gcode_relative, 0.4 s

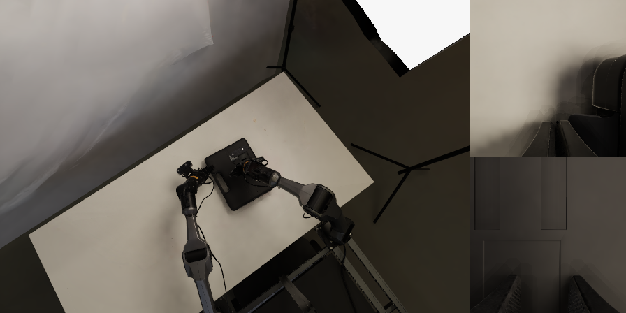R 451 -155 70, 34 -3 -94, -13 -99 -1, 25. L 538 1 13, 28 -45 -85, -7 -89 45, 0. Camera 245 38 1342, 20 -14 -97, -58 -81 0

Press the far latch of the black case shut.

T1 G91 G1 X-0.4 Y0.1 Z0.0 A-0.3 B0.1 C0.3 S24.9
T2 G91 G1 X0.8 Y0.7 Z0.0
